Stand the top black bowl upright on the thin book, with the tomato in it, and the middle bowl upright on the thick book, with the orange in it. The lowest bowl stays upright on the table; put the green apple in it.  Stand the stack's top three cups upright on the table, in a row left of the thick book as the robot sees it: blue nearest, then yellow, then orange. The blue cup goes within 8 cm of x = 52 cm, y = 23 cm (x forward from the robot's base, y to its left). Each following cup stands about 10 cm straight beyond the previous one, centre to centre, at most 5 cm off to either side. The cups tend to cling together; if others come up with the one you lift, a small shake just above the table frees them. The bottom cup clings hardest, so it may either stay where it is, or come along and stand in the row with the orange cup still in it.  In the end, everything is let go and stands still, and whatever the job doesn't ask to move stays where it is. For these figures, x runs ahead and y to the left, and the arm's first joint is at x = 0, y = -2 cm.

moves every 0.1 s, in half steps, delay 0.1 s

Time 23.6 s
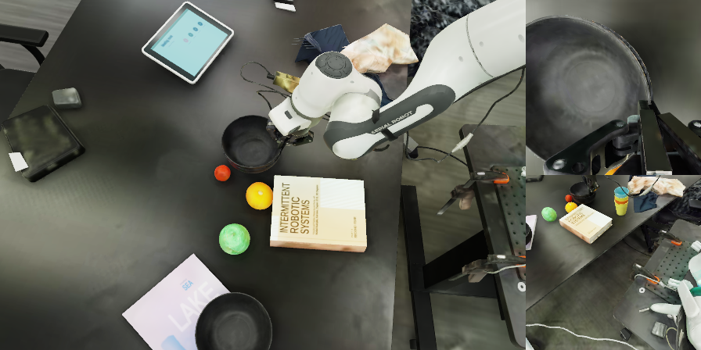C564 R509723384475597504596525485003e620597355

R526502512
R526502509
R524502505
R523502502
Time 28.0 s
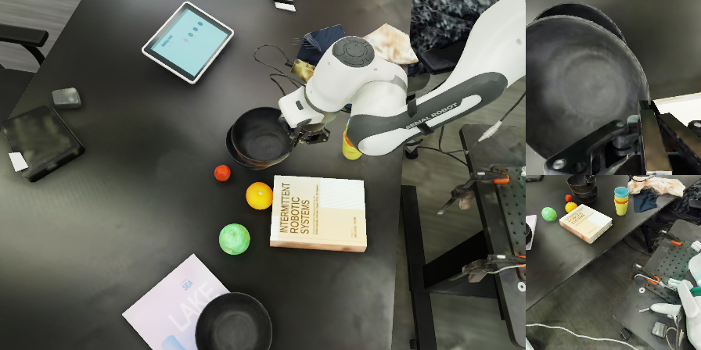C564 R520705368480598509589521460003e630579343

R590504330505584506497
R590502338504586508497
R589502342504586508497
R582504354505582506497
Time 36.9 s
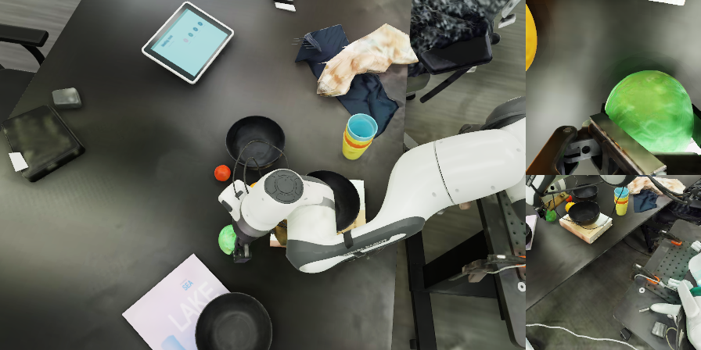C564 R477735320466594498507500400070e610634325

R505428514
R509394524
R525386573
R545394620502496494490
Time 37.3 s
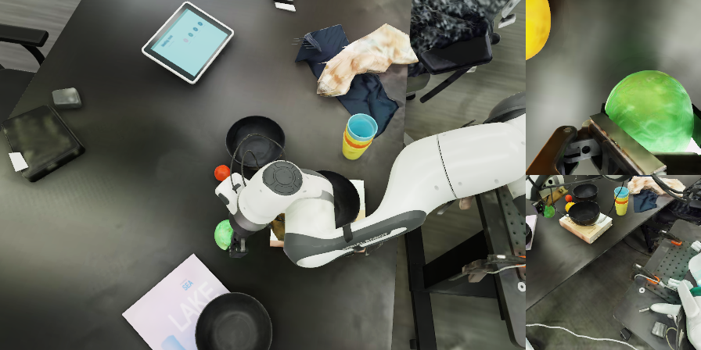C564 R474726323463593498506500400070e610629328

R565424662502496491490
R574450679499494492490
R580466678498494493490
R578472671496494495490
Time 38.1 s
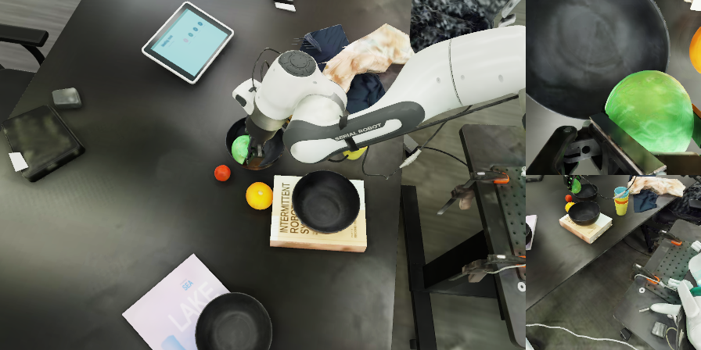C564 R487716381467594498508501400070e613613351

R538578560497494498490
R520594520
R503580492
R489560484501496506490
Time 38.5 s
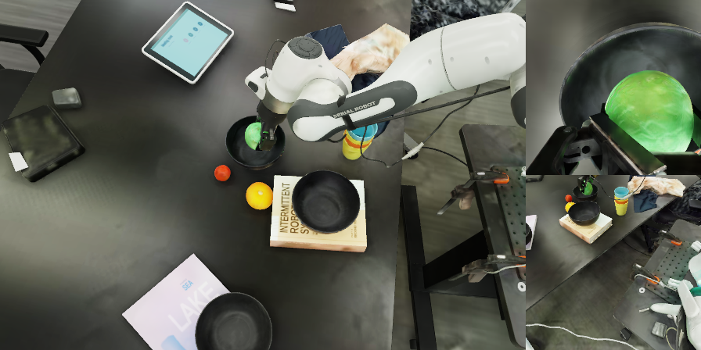C564 R494729390471596496509499400070e614617357

R483530490502498507490
R482508497504498508490
R483496500504498508490
R486492499502498507490
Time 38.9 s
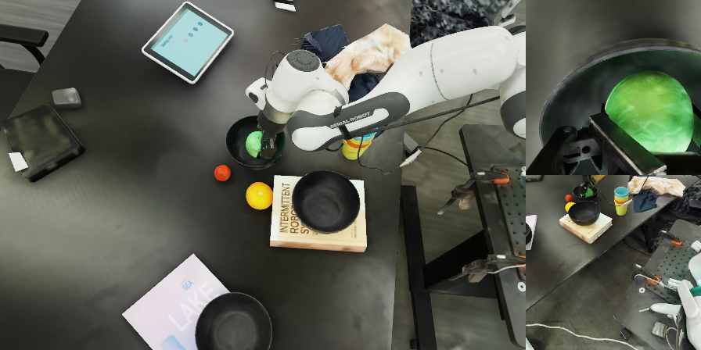C564 R493733389471595496510498400070e613621357

R488494499502498507490
R490496497502498507490
R492498497502498507490
R492498497502498507490
R492496497504498505490
R492496497504498505490
R492496497504498505490
R492496497504498505490
R492496497504498505490
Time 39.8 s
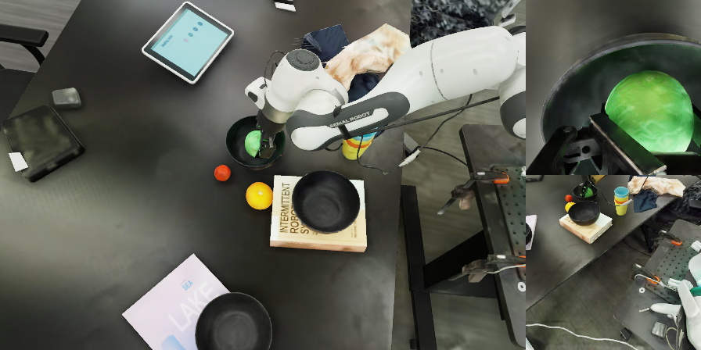C564 R493733389470595496510499400070e613622357

R494498498
hold
hold
R503502502
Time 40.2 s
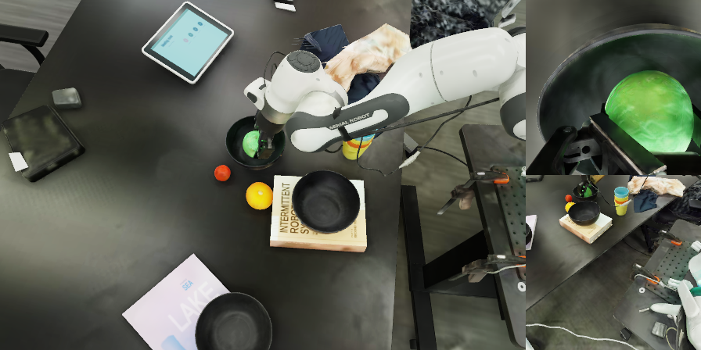C564 R491732388468595496510500401070e613622357

R503500502
R504500501
R504500501
R504500501
R506500502
R506500502
R506500502
R504500501
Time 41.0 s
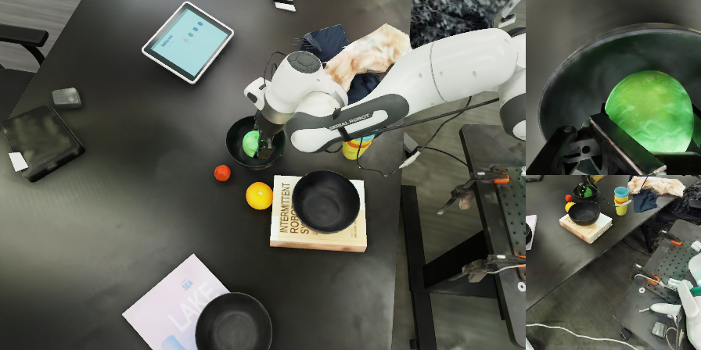C564 R491733389468595497511500401070e613622357

R504500501
R506500499
R506500499
R506500499500500500520
R506498499500500500520
R506496499500500500520
R506494499500500500513
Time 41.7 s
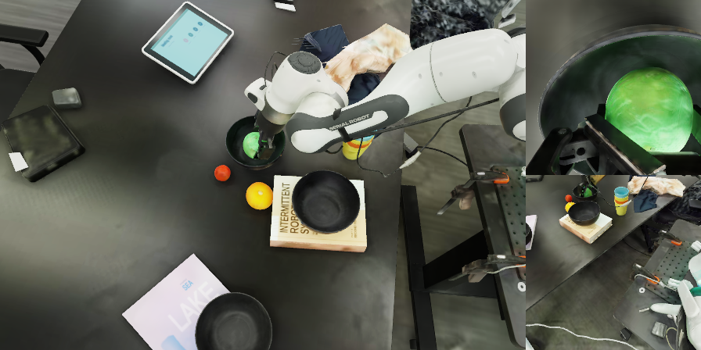C564 R491733389467594497511500401085e613622357

R510482500
R516468499
R528438493
R539408487499502494500
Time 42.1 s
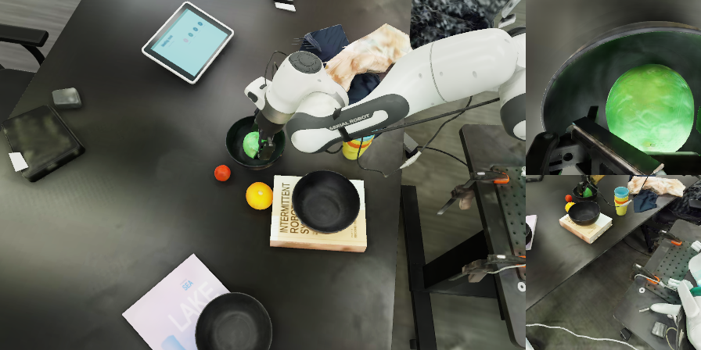C564 R491731389466594498510501401090e613619356

R545402436501508488500
R547408386505514484500
R549426340507520478500
R552440318509524472500
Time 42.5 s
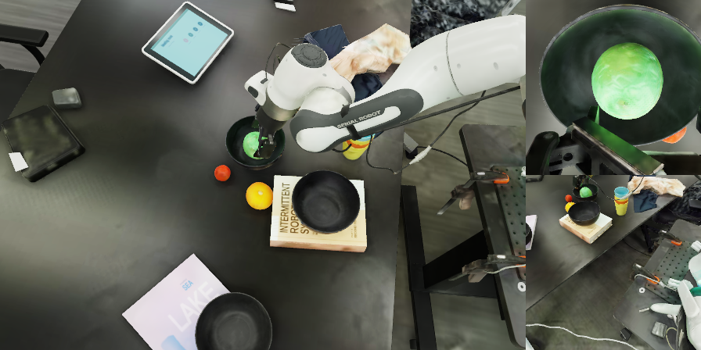C564 R491718378468595500506502400090e615609348

R554452329511526471500
R553458350513526472500
R545494409511522478500
R532530459507516483500
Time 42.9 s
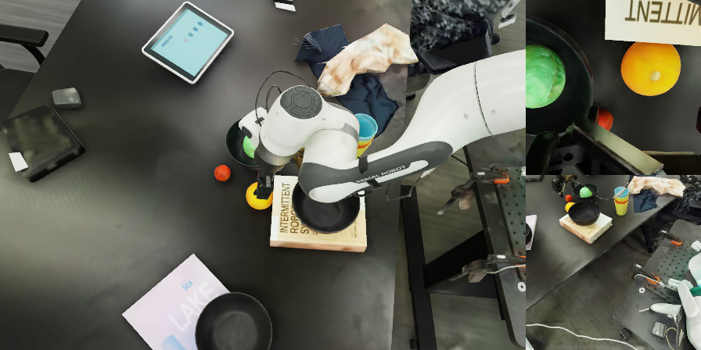C564 R494713349477597507497506400090e615603333

R525546503505512486500
R518552526506508489500
R513536527504506491500
R504518518505504494500
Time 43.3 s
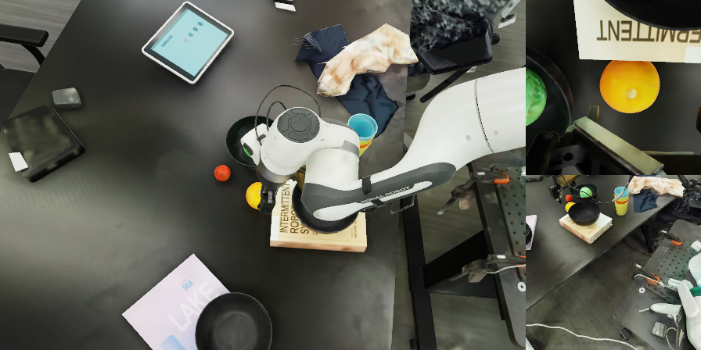C564 R497719348482598508494507400090e615604329

R499506512504504495500
R498500509504504495500
R500500507504504495500
R501502508504504495500
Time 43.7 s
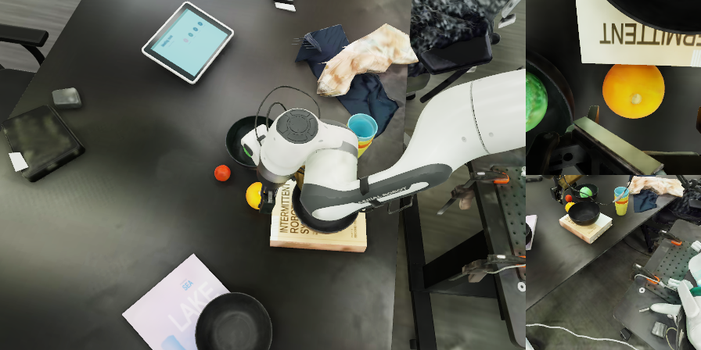C564 R497720348481598508494507400090e614605329

R503502510504504495500
R503504510504504495500
R503504510504504495500
R503504510504504495500
R503504510504504495500
R503502510504504495500
R502502507502502494500
R502502504
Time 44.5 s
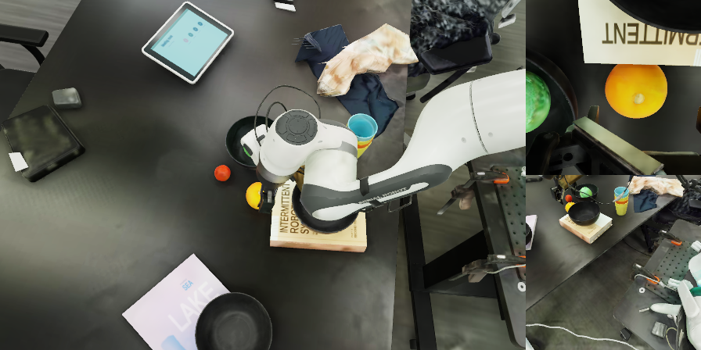C564 R497720349482598510493509401090e614605329

hold
hold
hold
hold
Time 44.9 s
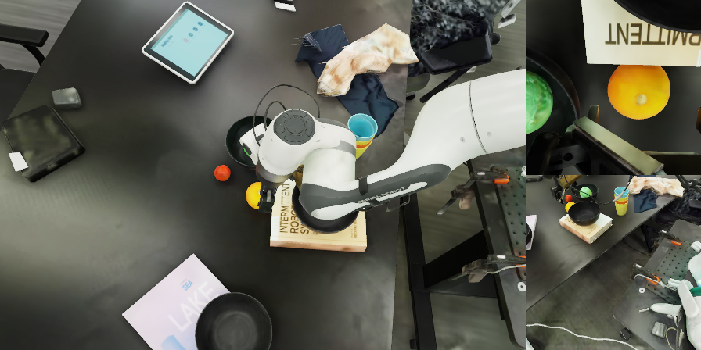C564 R497720350483598510493509401090e614606330

hold
hold
hold
hold
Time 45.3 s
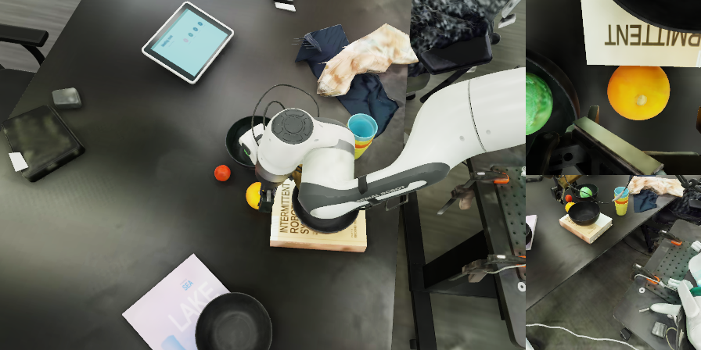C564 R497720350484598510493509401090e614607330

hold
R499516502
R498534503501500498500
R492558507501502496500
R488578509
R484582511499500494500
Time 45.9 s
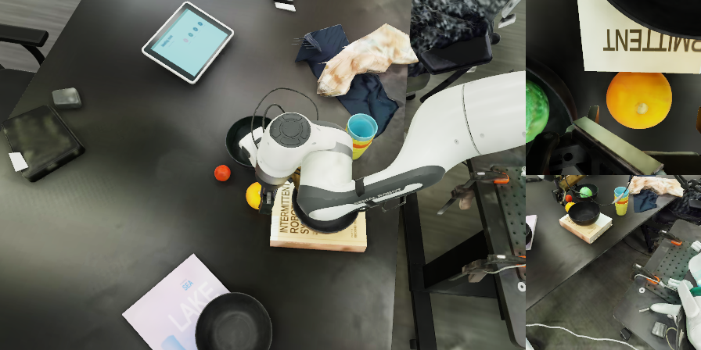C564 R497726350486599510492509401090e613611331

R483580510
R481560509
R482540504501500498500
R484520501
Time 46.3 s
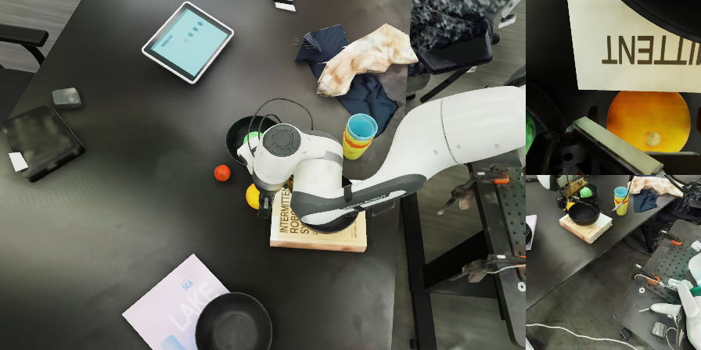C564 R497737352489599510492509401090e610621333

R487506498
R490498497500500500460
R493496500500500500460
R494498501500498500460
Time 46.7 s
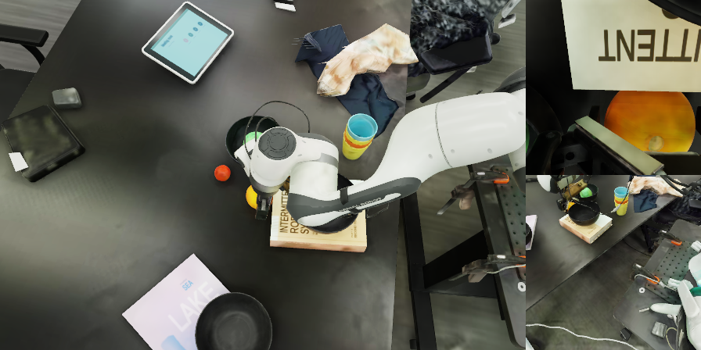C564 R496738351489599510492509401078e610624333

R496500499500498500460
R498502499500498500460
R498502499502498501460
R498502499502498501460
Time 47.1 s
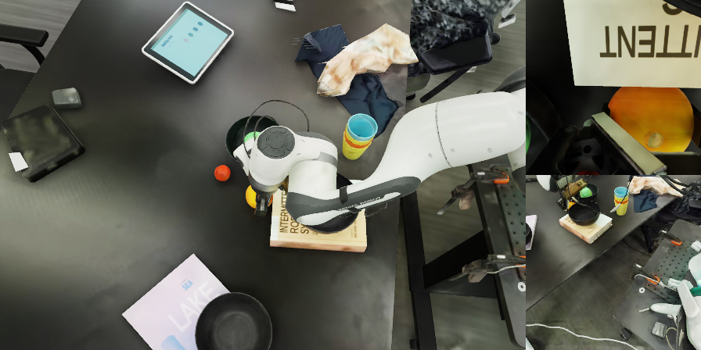C564 R495738352489599510492509401069e610624333

R498502499500498500460
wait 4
R497486498
R496468499
R497428498
R502392497
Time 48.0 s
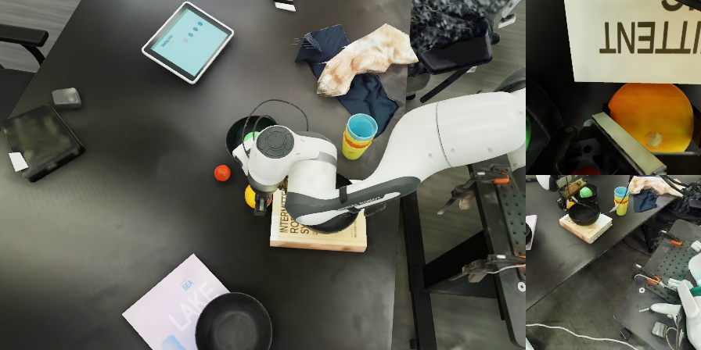C564 R494736351489599510492509401069e610622333

R530364493497498500490
R559350487
R601368477495496496490
R631388467494494495490
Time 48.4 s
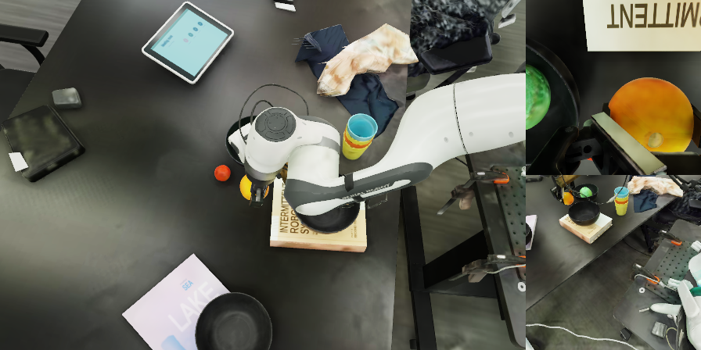C564 R494718351487599508492507401069e613610333

R656416463494494495490
R670434461494494498490
R685454458493492500490
R696468456492492501490
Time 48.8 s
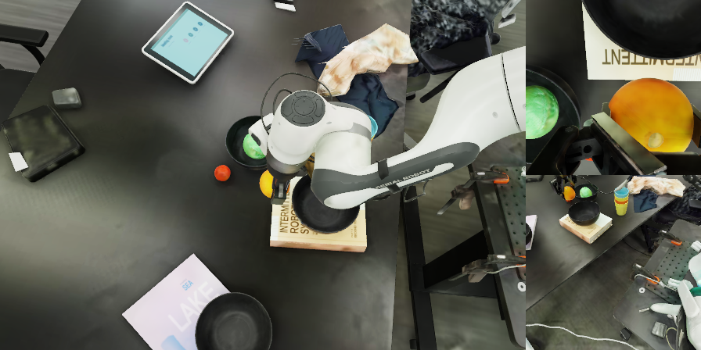C564 R510708346489599505494505400069e621591331

R683516461490492503490
R664560467492494504490
R620584479495496504490
R580592489496498505490
